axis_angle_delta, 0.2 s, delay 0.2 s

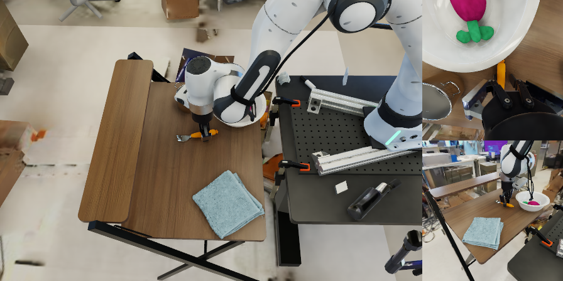R 609 14 15, -3 1 -100, -26 97 2, 42. Camera 546 689 1057, 3 -53 -85, -100 -6 0

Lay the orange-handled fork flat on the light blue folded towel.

position: 0.7 -0.2 0.2; rotation: -0.15 -0.65 0.74 2.7; gripper: 0.2
